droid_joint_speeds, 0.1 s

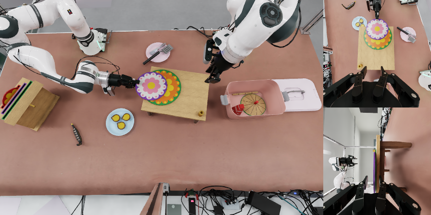R joints 122 -79 -106 -141 92 162 -98, 399 -128 176, 18 98 -1, 0 -1 -100, 41. L joints -18 -4 -8 -112 -14 110 79, 475 236 382, -5 -24 -97, -98 18 0, 51. Camera 869 35 1046, -34 -2 -94, 0 100 -2

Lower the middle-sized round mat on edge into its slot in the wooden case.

[-0.02, 0.00, 0.00, -0.01, 0.06, 0.02, -0.03, 0.59, 0.00, 0.00, 0.00, 0.00, 0.00, 0.00, 0.00, 0.44]
